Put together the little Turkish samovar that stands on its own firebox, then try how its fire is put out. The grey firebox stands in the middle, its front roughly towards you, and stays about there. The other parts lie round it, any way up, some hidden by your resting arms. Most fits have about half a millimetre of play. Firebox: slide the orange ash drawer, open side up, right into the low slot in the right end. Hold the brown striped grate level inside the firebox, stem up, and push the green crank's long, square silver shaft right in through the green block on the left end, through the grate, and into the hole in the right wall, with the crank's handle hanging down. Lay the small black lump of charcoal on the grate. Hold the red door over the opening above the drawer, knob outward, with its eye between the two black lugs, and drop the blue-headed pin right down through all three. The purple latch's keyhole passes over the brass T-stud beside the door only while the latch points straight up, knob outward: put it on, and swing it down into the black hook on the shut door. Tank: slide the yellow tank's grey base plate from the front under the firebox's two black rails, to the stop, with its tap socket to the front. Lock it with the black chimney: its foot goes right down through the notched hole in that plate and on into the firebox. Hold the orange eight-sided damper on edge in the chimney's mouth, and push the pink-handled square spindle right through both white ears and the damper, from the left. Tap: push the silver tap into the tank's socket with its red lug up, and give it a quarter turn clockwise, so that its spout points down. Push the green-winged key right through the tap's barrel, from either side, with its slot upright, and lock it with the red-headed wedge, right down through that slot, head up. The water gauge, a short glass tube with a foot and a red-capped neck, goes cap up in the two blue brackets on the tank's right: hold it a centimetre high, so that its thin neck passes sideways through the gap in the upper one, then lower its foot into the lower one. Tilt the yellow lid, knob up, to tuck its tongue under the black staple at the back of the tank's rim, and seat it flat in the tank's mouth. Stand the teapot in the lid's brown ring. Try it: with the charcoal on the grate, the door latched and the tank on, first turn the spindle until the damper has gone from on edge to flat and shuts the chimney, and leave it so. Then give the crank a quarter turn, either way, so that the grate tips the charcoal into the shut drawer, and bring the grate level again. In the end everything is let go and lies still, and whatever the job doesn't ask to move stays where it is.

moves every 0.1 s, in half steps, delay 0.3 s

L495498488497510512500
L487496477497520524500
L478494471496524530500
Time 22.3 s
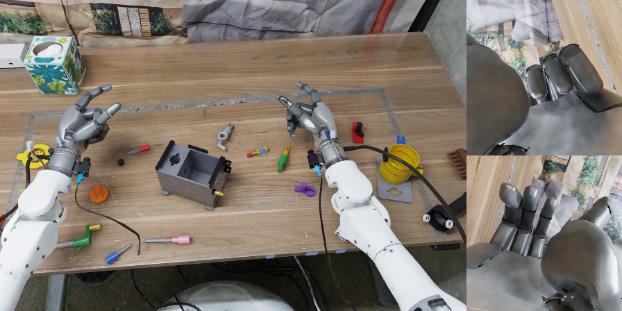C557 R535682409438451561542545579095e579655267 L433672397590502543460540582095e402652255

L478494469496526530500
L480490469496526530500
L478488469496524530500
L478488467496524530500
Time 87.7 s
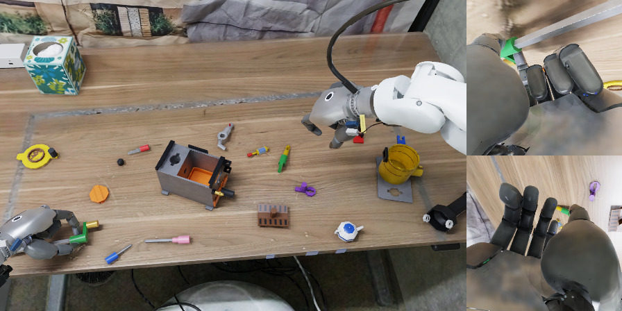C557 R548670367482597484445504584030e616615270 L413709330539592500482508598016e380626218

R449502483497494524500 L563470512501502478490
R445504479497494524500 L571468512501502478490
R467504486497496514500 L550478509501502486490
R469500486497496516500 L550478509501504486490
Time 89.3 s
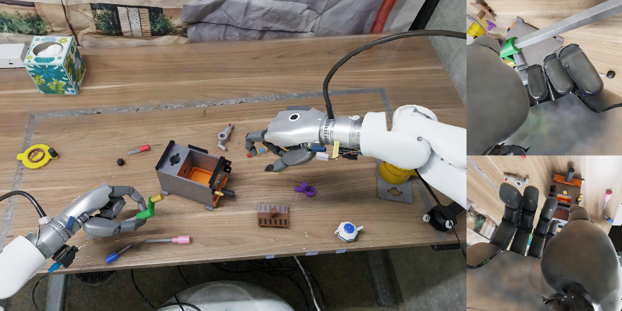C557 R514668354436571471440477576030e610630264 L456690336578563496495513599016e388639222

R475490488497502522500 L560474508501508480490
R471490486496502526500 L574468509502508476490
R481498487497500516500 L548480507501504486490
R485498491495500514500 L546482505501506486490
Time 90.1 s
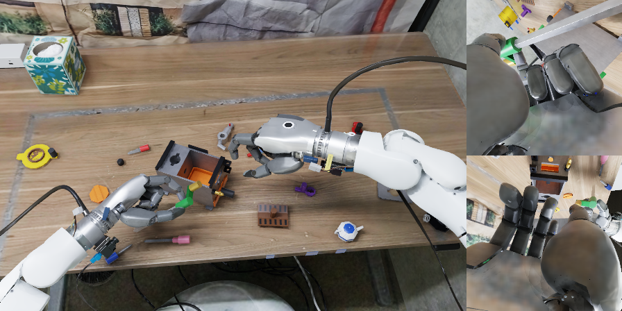C557 R505664349420551469448465578030e607637260 L477682337590542489506512599016e397649228

R486504493497500510500 L520490503500502494490
R484510497498502506500 L508494502
R484510495498500506500 L502496502
R486508497 L502496502
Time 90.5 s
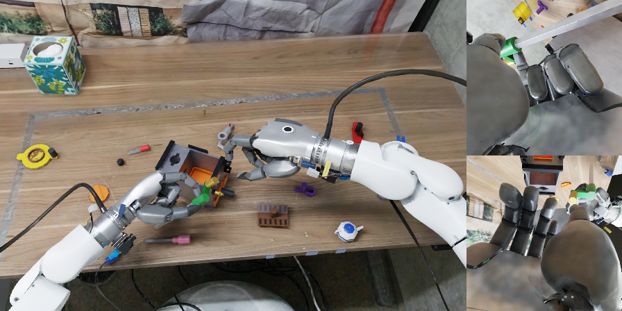C557 R502664348415543469451462579030e605639258 L484680338592536487509512599016e401652231

R486508497500500504500 L502496502
R486506499500502506500 L502496502
R486506497
R492508498
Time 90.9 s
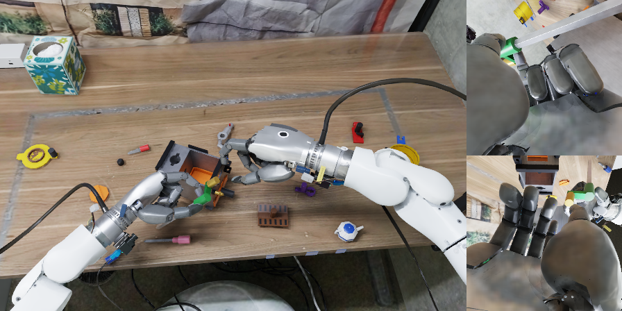C557 R500666347414541468453461579030e603641258 L484680338593536487510512599016e401652232

R496502500
hold
hold
R492512501498500502500
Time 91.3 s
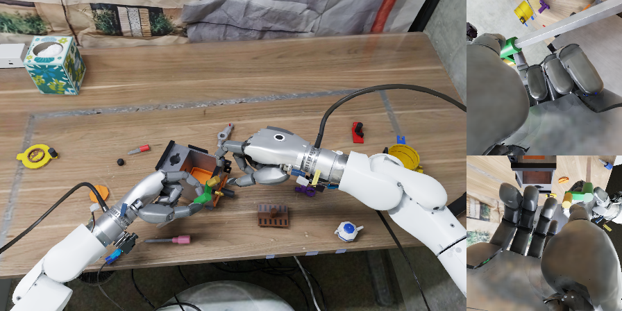C557 R498667347413539469454461580030e601643258 L484679338593535487510511599016e401652232

R486524501496500504500
R488520499
R486514499
R484512499
R484512499
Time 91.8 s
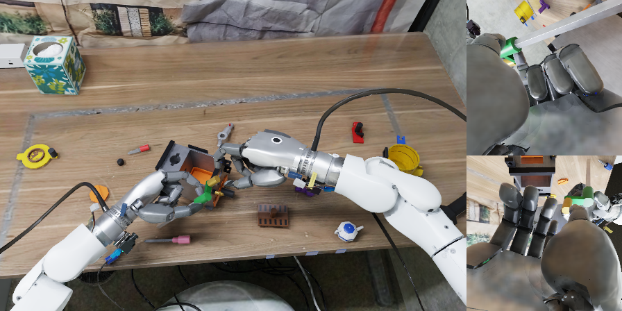C557 R496670347413537468454462581030e600644258 L484679338593535487510511599016e401652232

R490508499
R492506501
R490506501
R488508501
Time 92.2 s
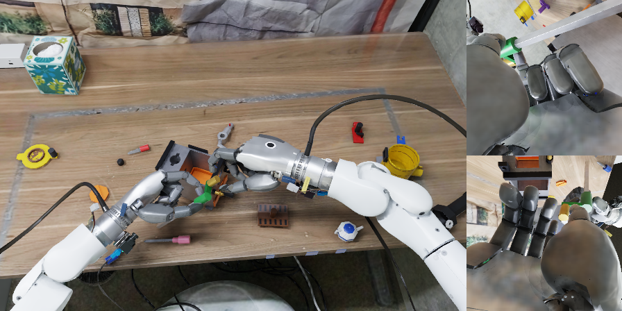C557 R494672346413537468454462580030e598646258 L484679338593535487510511599016e401652232

R492504501
R494504502
R494504502
R494504502500502500468
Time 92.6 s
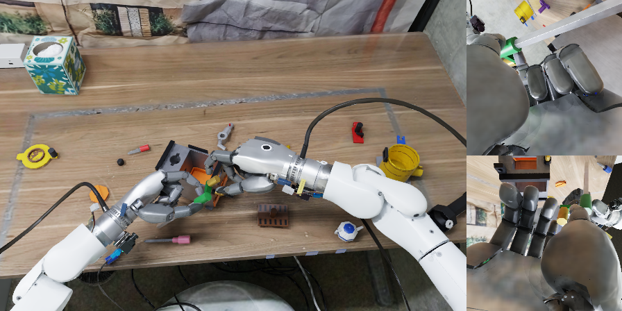C557 R492674346413537468454462580030e597647258 L484679338593535487510511599016e401652232

R498500502500502500468
R500498500500500500491
R500498500500500500491
R500498502500500500491
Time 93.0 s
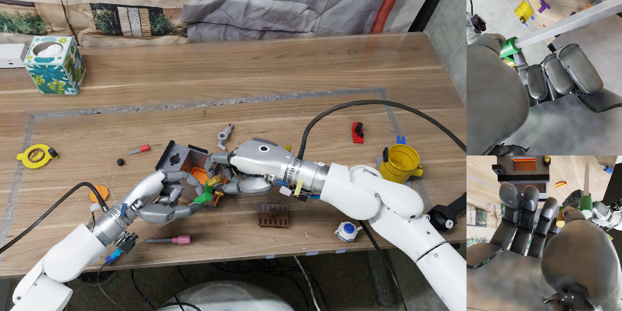C557 R491675346413537468455462581013e597647258 L484679338593535487510511599016e401652232

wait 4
L500500500500500500514
L500502500500500500513
L500502500500500500511
hold
hold
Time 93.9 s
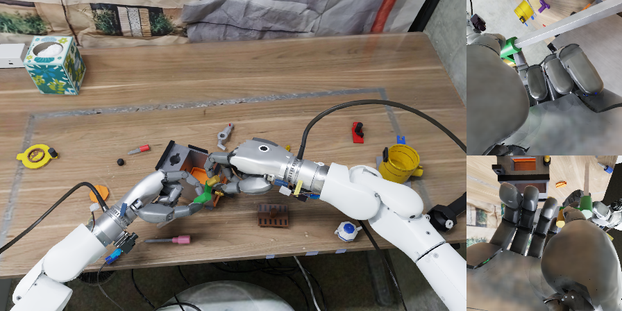C557 R491675346413537468455462581013e597647258 L484679338593535487510511599022e401652232

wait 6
R508496502501494490491 L478490503
R516492507503490480491 L456482505
R519484515507488476491 L445480509498500498507
R519482515505488476491 L449482507494502494507
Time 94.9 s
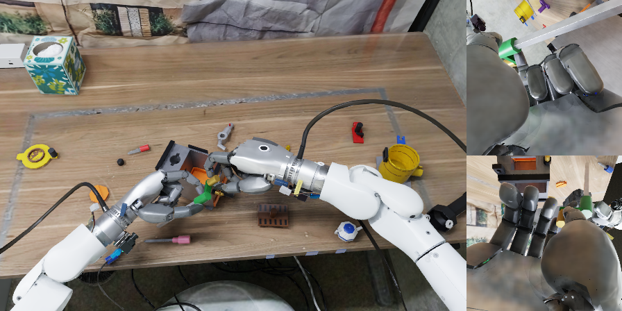C557 R492675346414539467453464580013e597646260 L483679338593535486510512599023e400652232

R517482515505488476491 L462486506485506483500
R515482517508486474491 L469486508479508477500
R513482517508486474491 L473488510478508475500
R511480517507486476491 L473488512476508472500
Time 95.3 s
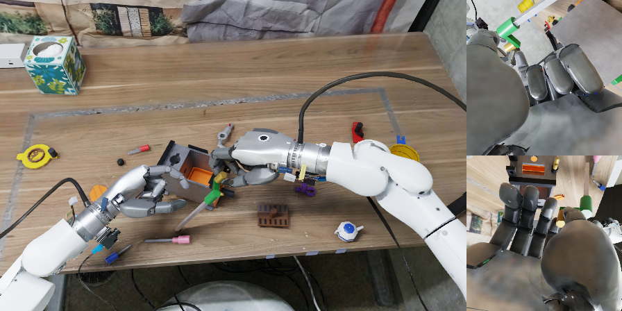C557 R496673348425553461441471575013e600641267 L474674339595527483513516598029e398650233

R509480517509486477491 L475486514474508472500
R509480519509484477491 L475486514476508472500
R507480518509484479491 L473484514476508472500
R505480522509486479491 L473484516476510470500
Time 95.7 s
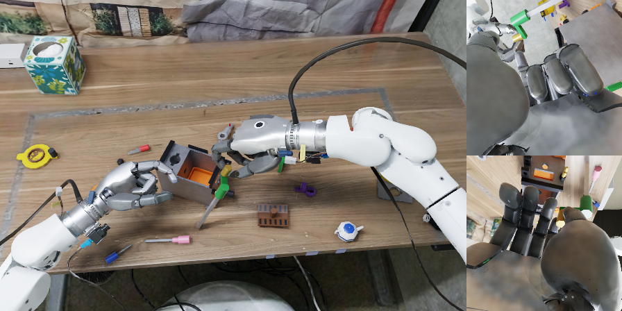C557 R499671351439567457430479568013e600636276 L469671341596504474524529593029e398650238

R500478524510484475491 L473482518476510470500
R496474528512480471491 L475482520476508472500
R490472529514478475491 L475480520476508472500
R488472529513480479491 L475480520476508472500
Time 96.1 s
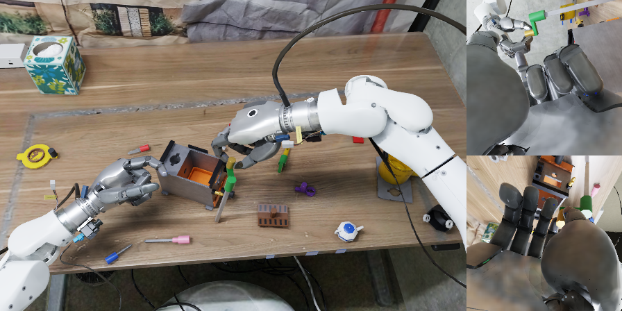C557 R501669354457578455420489559013e598631286 L463667344592478469538538585029e399651242

R486474529513480479491 L473480520474510472500
R482474529515480479491 L473480520476510472500
R472470534519476479491e460442566 L475480520476508470500
R465468540521474477491e456432567 L477482521476508470500
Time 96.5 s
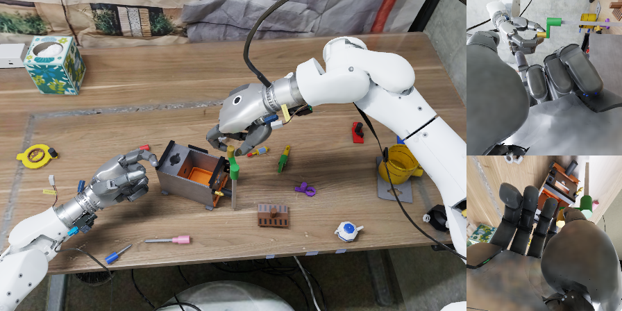C557 R500665359477588458412500547013e591625299 L458662348583454469551543574029e400652246

R461466540521476481491 L479484519476510472500
R458466537521476485491 L477482521474510472500
R448468537523478491491 L481482519476508472500
R439466538524478498491e454458533 L483484517480508475500
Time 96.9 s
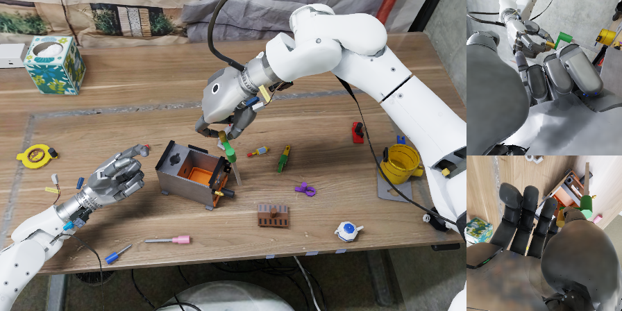C557 R496660365494594466406507534013e584616309 L453659351571435474563543564030e401652250

R450472525518482501491e470466524 L487490511485506481500
R454472523518486503491 L489490511485504483500
R444474527522486507491 L489490511481506481500
R443472518519486511491 L489492509485506481500
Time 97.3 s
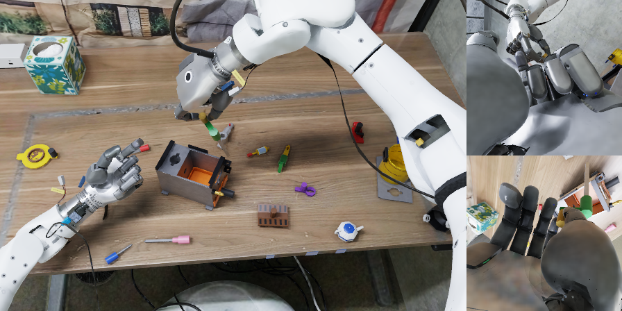C557 R485654373503598482402507520013e574609316 L449655355555419482575539553030e401652252

R441470514521490517491 L489492511483506479500
R437472516525492522491 L489490513480508475500
R448480503515494517491e504516492 L494494508485506483500
R450480499515496521491e513524487 L493494510483506483500
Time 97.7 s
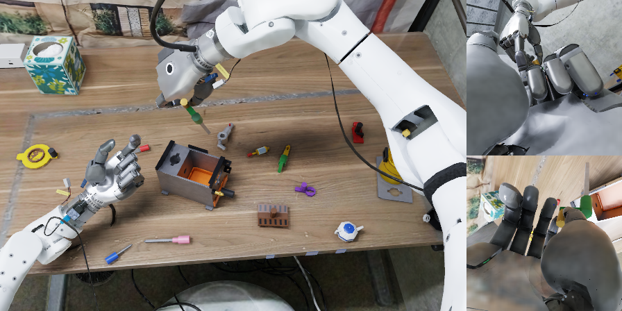C557 R476649379498600498401498513013e571609318 L447653357542410490583534545030e402652253

R451478509522498525491 L491490511478506475500
R450480503524500532491 L496492508476508470500
R450484495522502533491 L498498504476510470500
R457486489520504533491 L499480508481508479500
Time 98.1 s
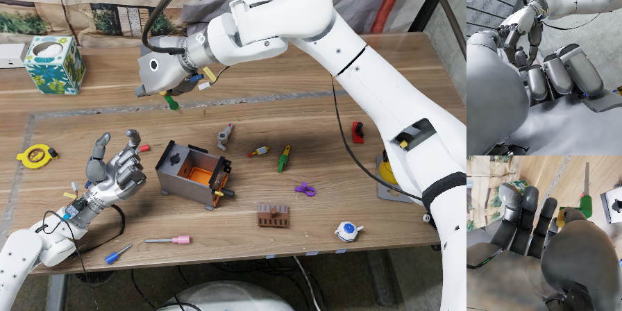C557 R466645381485598510402484509013e572613316 L446652359529404500588527538030e403652253

R463488488520504531491 L503464510487506485500
R467490486520506533491 L502468504495502492500
R469492482518508533491 L502488498
R473496478518510533491 Le492496499
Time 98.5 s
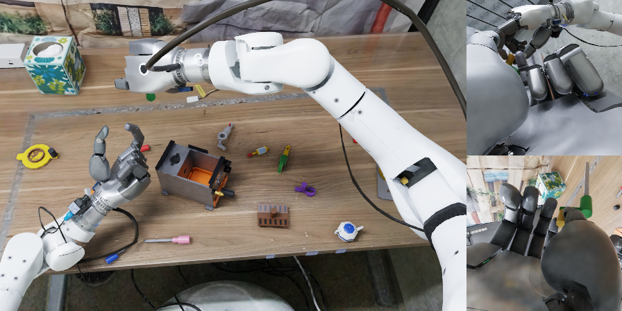C557 R456639382462587530409458506013e575627306 L445647362511402514594515529030e404653251

R475494478518510533491 Le492494501
R476498474516510533491
R474498472516510533491
R473488452512510529491
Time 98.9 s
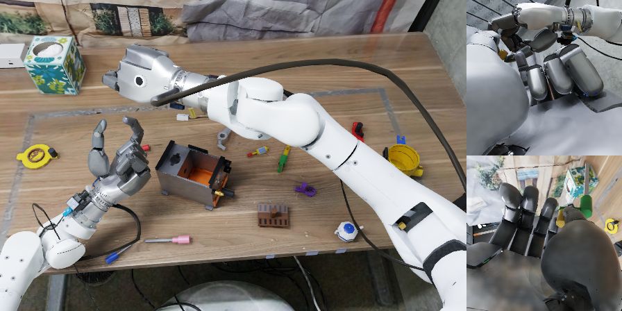C557 R451635381446570546422438503013e576639295 L446646362510402515595514529030e404653250

R476482438509508523491
R481482451505504516491
R493486457499502508491
R504488462
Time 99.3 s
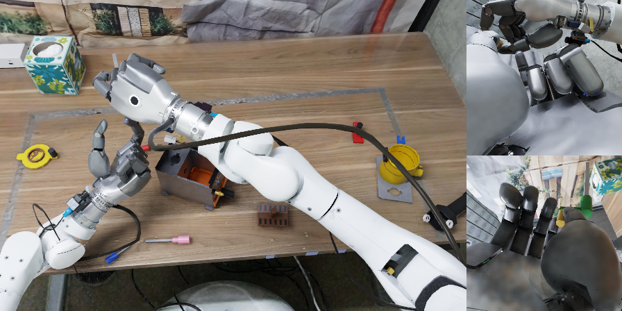C557 R447632375438554558435424501013e574649285 L446646362510402515595514529030e403653250

R506484462
R508490470
R507492476
R505492480
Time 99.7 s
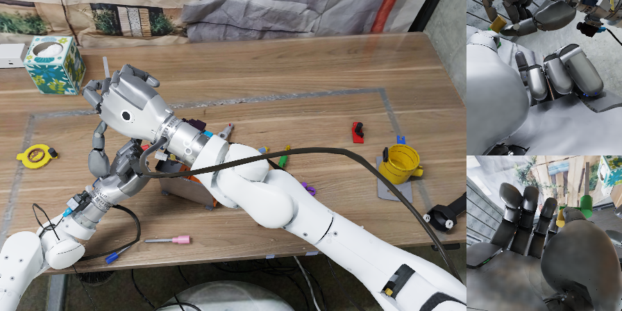C557 R447629367437551558438422501013e574651280 L446646362510402515595514529030e403653250

R505494484
R505494486
R505494486
R505494486
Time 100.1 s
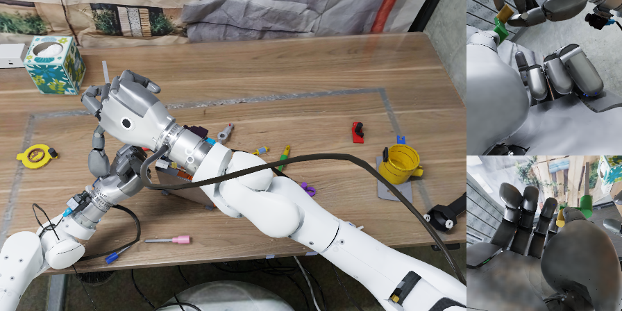C557 R448628363437552558438422501013e576652278 L446646362510402515595514529030e403653250

R505496490
R504498496
hold
hold
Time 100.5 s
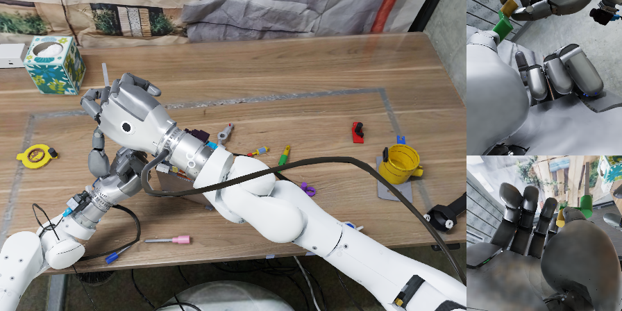C557 R448627361437551558438422501013e577652277 L446646362510402515595514529030e403653250

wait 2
L498486504500502502500
L498472506
L499464508
L501464508500502500500
L504472504
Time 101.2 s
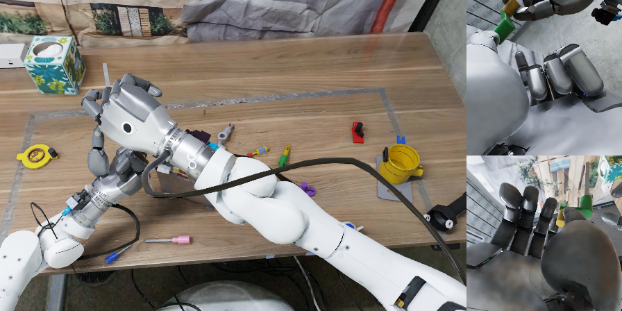C557 R449627361437551558438422502013e577652277 L445643363511402515595515528030e402653250

L502478502
L502486502
L500492502
L500498500500500502469
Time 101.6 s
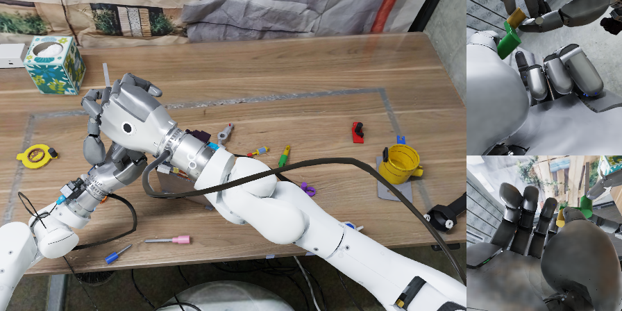C557 R449627361437551558438422502013e577652277 L446637364511402515595515527030e401652250

L500500500500500502469
L500502500498500500488
L500502500498500500488
L500504498500500500488
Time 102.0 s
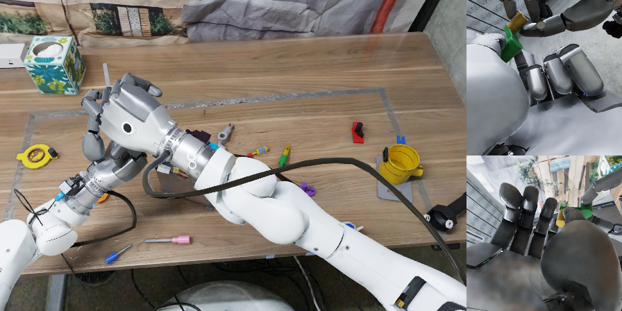C557 R449627361437551558438422501013e577652277 L446636364511402515595515527016e401652250

hold
hold
hold
hold
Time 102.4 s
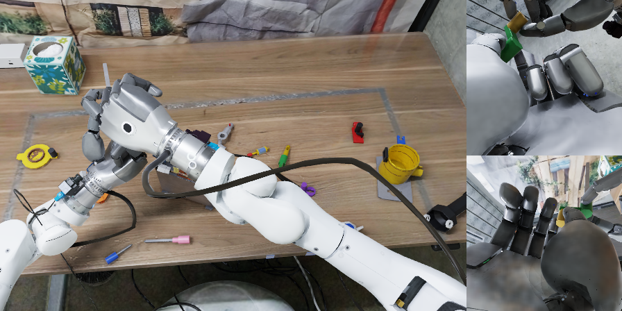C557 R449627361437552558438422501013e577652277 L446636364511402515595515527016e401652250

R500500500500500500524
R500500500500500500524
R500500500500500500516
hold
hold
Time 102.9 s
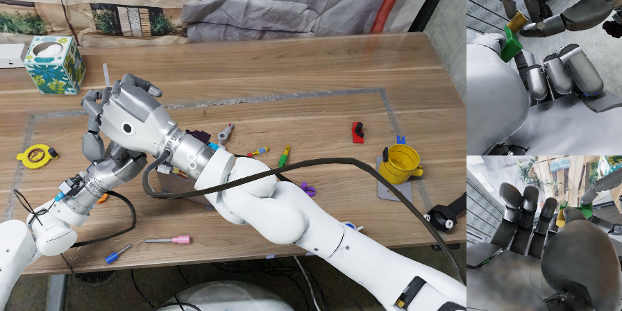C557 R449627361437552558438422502028e577652277 L446636364511402515595515527016e401652250

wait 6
R511490483
R522482465
R528480462498500498500
R532486470494500496500
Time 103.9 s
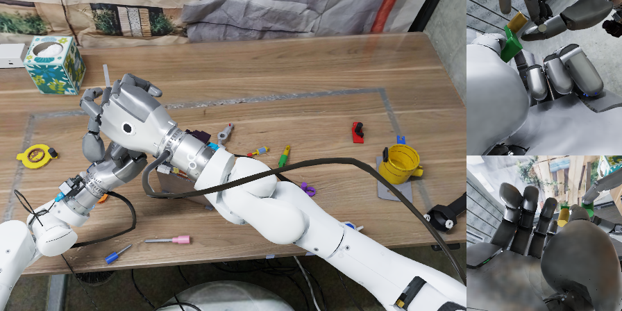C557 R449626360437552558438422502030e579652276 L446636364511402515595515527016e401652250

R544498499482504493500
R555510521471508488500
R564516532471510484500
R566514530475508486500
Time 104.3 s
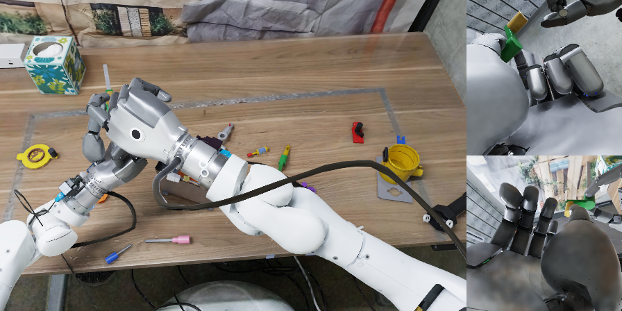C557 R456624355438557554436424508030e584649275 L446636364511402515595515527016e401652250

R545508521485506491500
R545514517487506491500
R552528507477506491500
R551526511483508491500
